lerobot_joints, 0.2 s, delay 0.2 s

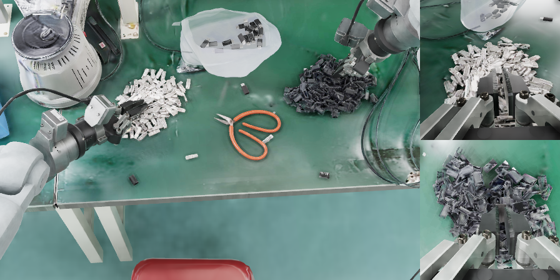R joints 32 68 -99 21 66 -18 -71, 734 -259 55, 19 33 -93, 87 -50 0, 10. L joints 10 -45 35 -71 -57 7 26, 699 134 26, 62 -67 -41, -73 -68 0, 6. Camera 86 31 1068, 45 -2 -89, -5 -100 0
{"right_j1.pos": 31.7, "right_j2.pos": 68.0, "right_j3.pos": -99.1, "right_j4.pos": 20.8, "right_j5.pos": 66.0, "right_j6.pos": -18.4, "right_j7.pos": -70.5, "right_grip.pos": 10, "left_j1.pos": 9.9, "left_j2.pos": -44.6, "left_j3.pos": 34.9, "left_j4.pos": -70.6, "left_j5.pos": -56.9, "left_j6.pos": 7.3, "left_j7.pos": 26.1, "left_grip.pos": 6}

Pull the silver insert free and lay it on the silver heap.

{"right_j1.pos": 31.7, "right_j2.pos": 68.0, "right_j3.pos": -99.1, "right_j4.pos": 20.8, "right_j5.pos": 66.0, "right_j6.pos": -18.4, "right_j7.pos": -70.6, "right_grip.pos": 28, "left_j1.pos": 9.9, "left_j2.pos": -44.7, "left_j3.pos": 34.8, "left_j4.pos": -70.6, "left_j5.pos": -56.9, "left_j6.pos": 7.3, "left_j7.pos": 26.1, "left_grip.pos": 28}
